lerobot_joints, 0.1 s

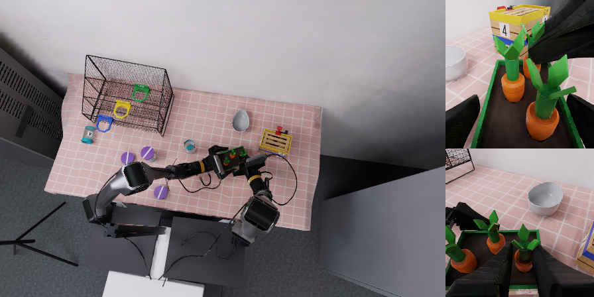R joints -24 94 -15 -59 -53 14, 311 -260 90, 77 42 -49, 47 -88 -2, 21. L joints -57 134 -71 10 -41 -8, 305 -204 44, 45 -83 -34, -88 -47 -1, 99. Camera -6 -209 1212, 29 4 -96, 14 -99 1
{"right_j1.pos": -24.3, "right_j2.pos": 94.3, "right_j3.pos": -15.0, "right_j4.pos": -58.9, "right_j5.pos": -53.4, "right_j6.pos": 14.3, "right_grip.pos": 21, "left_j1.pos": -57.2, "left_j2.pos": 134.4, "left_j3.pos": -71.4, "left_j4.pos": 9.7, "left_j5.pos": -41.3, "left_j6.pos": -8.1, "left_grip.pos": 100}

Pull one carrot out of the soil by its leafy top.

{"right_j1.pos": -24.0, "right_j2.pos": 94.2, "right_j3.pos": -15.7, "right_j4.pos": -58.7, "right_j5.pos": -52.4, "right_j6.pos": 14.0, "right_grip.pos": 20, "left_j1.pos": -57.4, "left_j2.pos": 134.5, "left_j3.pos": -71.5, "left_j4.pos": 9.7, "left_j5.pos": -41.4, "left_j6.pos": -8.4, "left_grip.pos": 100}
